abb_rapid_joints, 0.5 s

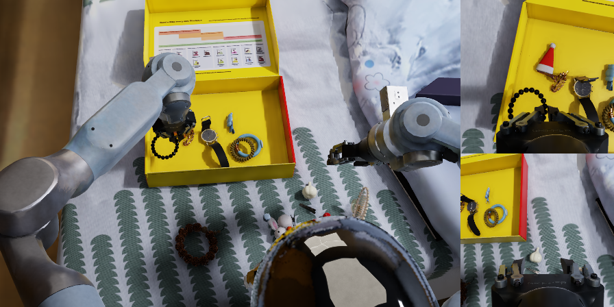R joints 12 13 -51 122 150 -27 62, 420 -252 179, 31 15 -94, -18 -96 -22, 57. L joints -22 -72 67 -63 -155 39 -66, 611 62 85, 14 0 -99, 0 -100 0, 8. Camera -41 104 1223, 46 -12 -88, -25 -97 0
T_ROB_R: MoveAbsJ [12.0,13.1,-50.8,122.1,149.6,-27.3,61.5], vmax, fine, tool0;
T_ROB_R: g_MoveTo 57.5;
T_ROB_L: MoveAbsJ [-22.3,-72.3,67.3,-62.5,-154.6,38.8,-65.9], vmax, fine, tool0;
T_ROB_L: g_MoveTo 8.3;

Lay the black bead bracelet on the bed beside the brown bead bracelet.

T_ROB_R: g_MoveTo 58.2;
T_ROB_L: MoveAbsJ [-23.9,-67.7,66.9,-70.6,-156.8,36.2,-68.9], vmax, fine, tool0;
T_ROB_L: g_MoveTo 1.7;
